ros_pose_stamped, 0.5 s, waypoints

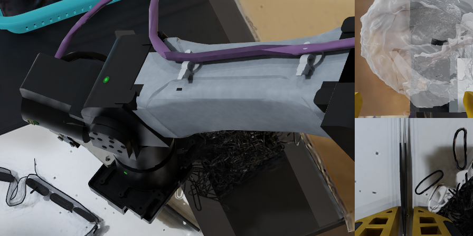R 213 -90 17, -3 -3 -100, 51 -86 1, 10. L 275 347 309, 50 0 -87, 1 -100 0, 93. Camera -61 -3 889, 36 -15 -92, -38 -92 0
right_pose: {position: {x: 0.2132, y: -0.0902, z: 0.0168}, orientation: {x: 0.964, y: 0.264, z: -0.019, w: 0.012}}
right_gripper: {position: 0.0097}
left_pose: {position: {x: 0.2748, y: 0.3474, z: 0.3091}, orientation: {x: 0.966, y: 0.004, z: 0.259, w: 0.001}}
left_gripper: {position: 0.0930}

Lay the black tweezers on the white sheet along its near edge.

right_pose: {position: {x: 0.2187, y: -0.0840, z: 0.0380}, orientation: {x: 0.963, y: 0.268, z: -0.005, w: 0.005}}
right_gripper: {position: 0.0008}
